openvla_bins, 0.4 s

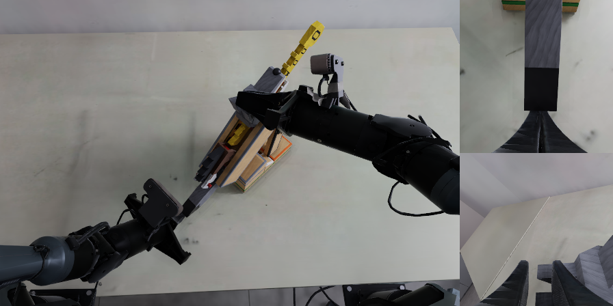R 30 -82 506, -86 -34 37, 45 -19 87, 18. L -106 133 682, 44 -7 90, 70 65 -29, 0. Camera 717, 2 -44 -90

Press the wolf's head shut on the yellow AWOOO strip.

128 128 128 128 128 128 44 129 131 136 125 125 130 0
